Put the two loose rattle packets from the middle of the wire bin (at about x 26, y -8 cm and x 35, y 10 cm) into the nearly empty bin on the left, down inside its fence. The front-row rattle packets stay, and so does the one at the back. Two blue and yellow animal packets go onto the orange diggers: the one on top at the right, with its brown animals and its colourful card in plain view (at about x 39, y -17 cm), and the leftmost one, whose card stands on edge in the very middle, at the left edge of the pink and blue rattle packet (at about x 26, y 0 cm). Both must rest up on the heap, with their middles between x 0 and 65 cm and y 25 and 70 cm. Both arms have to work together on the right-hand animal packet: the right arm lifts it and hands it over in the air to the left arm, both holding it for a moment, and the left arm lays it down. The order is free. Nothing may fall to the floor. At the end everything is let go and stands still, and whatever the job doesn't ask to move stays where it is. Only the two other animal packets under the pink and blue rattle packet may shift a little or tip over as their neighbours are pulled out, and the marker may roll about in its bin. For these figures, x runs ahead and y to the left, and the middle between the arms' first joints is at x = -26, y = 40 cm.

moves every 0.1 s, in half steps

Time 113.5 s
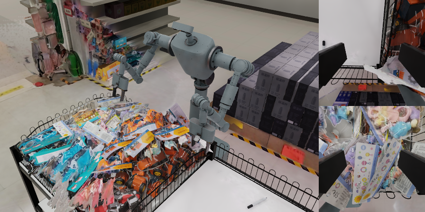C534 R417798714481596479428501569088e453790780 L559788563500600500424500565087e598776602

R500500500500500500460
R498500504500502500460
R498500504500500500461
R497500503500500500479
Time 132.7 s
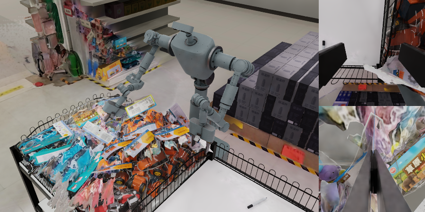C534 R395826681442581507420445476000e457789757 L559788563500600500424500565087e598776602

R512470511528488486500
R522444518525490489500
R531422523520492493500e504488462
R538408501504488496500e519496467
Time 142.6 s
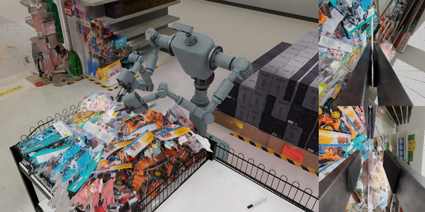C534 R433735615456549425456415471036e478773717 L432743597411544512454416472001e573758600

R505494509
R504496507
R503496506
R503496506
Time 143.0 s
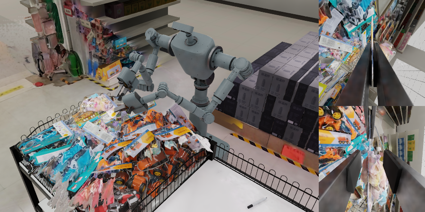C534 R434734617456548425456415471036e479772716 L432743597411544512454416472001e573758600

R504496504
R501484501 L500486500
R500472500 L500472500e487488504
R504480499 L500478500e488492505
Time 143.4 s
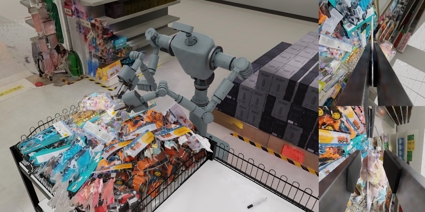C534 R434731617456549425456415471036e484770714 L432740597411545512454416472001e572757600

R504494499 L499492501
hold
hold
L507508478504496502499e513508496
L529530418514488509499e549532486
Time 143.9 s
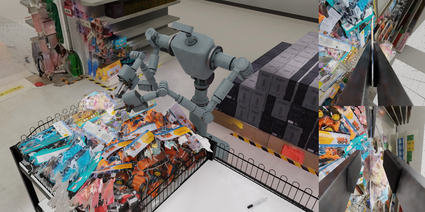C534 R434730617456548425456415471036e486770713 L433740594410542511457415468001e575759600

L564554338524478518499e595558474
L609576268528466526499e636572469
L656578227525454528499e662570474
L607552335513470515499e600538486
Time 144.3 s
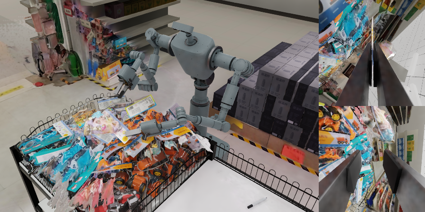C534 R434730617456548425456415471036e486770713 L453751552403524496481417447001e598770595

L625538340509468516499e600530491
L676524292507458523499e629530492
L693526293503456519499e628520493
L624512381499474511499e579510499
